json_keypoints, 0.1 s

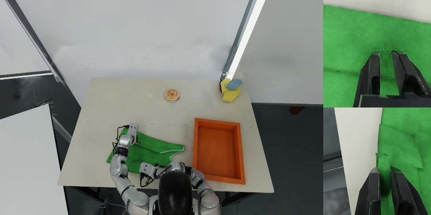R 185 156 75, 17 71 -68, 97 -24 0, 12. L 402 232 28, 48 -12 -87, -22 -98 2, 15. Camera -82 47 1122, 55 2 -84, 5 -100 0
{"right": {"points": [164.0, 70.6, 156.7, 169.3, 159.5, 74.8, 200.2, 152.0, 74.8]}, "left": {"points": [344.4, 246.6, 132.6, 397.8, 214.8, 28.5, 405.5, 248.7, 27.9]}}

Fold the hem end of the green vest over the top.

{"right": {"points": [165.3, 71.2, 157.3, 176.2, 158.8, 75.3, 195.7, 154.1, 75.4]}, "left": {"points": [345.6, 245.7, 119.6, 399.9, 215.8, 15.5, 407.5, 248.7, 15.5]}}
